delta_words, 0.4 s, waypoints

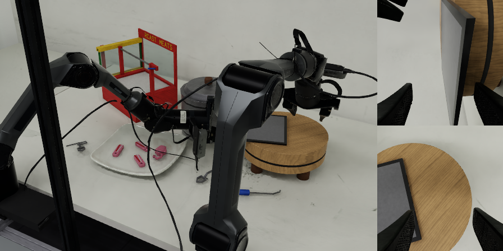R 303 520 974, 24 82 52, 90 0 -43, 62. L 127 595 1064, 100 7 7, -7 100 3, 67. Camera 711, 0 50 87, 100 0 0

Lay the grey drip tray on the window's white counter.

R close 1 L right 1 down 2 tipaway 0 close 3
